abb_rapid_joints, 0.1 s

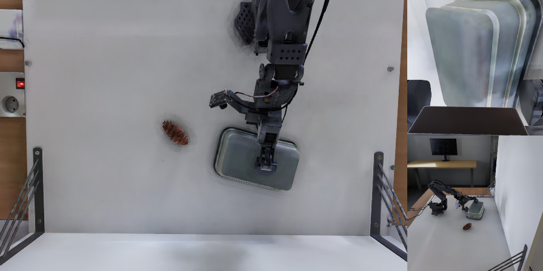R joints -1 -39 68 13 81, 243 4 47, 75 -1 -66, -65 16 -74, 93. Camera 173 -120 618, 7 1 -100, -1 100 1
MoveAbsJ [-1.1,-39.3,67.8,13.5,81.3], vmax, fine, tool0;
g_MoveTo 92.9;

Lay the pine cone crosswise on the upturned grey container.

MoveAbsJ [-2.2,-46.2,68.0,18.9,80.5], vmax, fine, tool0;
g_MoveTo 92.0;
